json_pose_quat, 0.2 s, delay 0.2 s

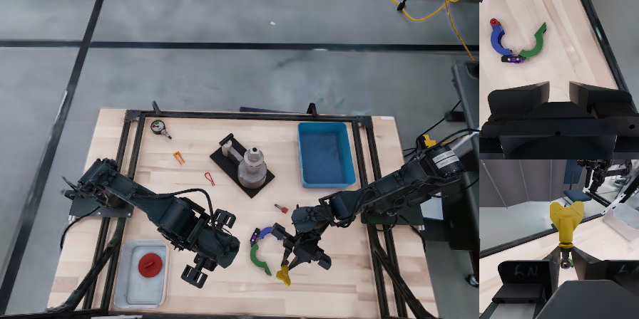R -213 -115 139, -67 48 -57, 50 86 14, 16. L -205 68 244, -16 -32 -93, -91 41 2, 22. Camera -297 23 1031, 42 1 -91, 3 -100 1
{"right": {"position": [-0.213, -0.115, 0.139], "rotation": [0.429, -0.198, -0.863, -0.180], "gripper": 0.016}, "left": {"position": [-0.205, 0.068, 0.244], "rotation": [0.157, 0.536, -0.825, 0.092], "gripper": 0.022}}

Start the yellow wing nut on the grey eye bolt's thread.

{"right": {"position": [-0.209, -0.135, 0.128], "rotation": [0.362, -0.153, -0.901, -0.181], "gripper": 0.000}, "left": {"position": [-0.205, 0.068, 0.243], "rotation": [0.156, 0.536, -0.825, 0.092]}}
